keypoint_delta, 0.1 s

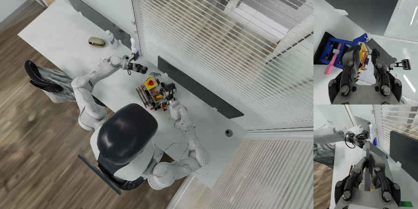R 35 990 373, -50 9 86, 84 28 46, 7. L -83 1100 540, 95 31 -8, 31 -95 -1, 24. Camera 1312, 1 98 22, 100 -1 0

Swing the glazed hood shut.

R477510487507505505496495499 L500500500499505500502496500
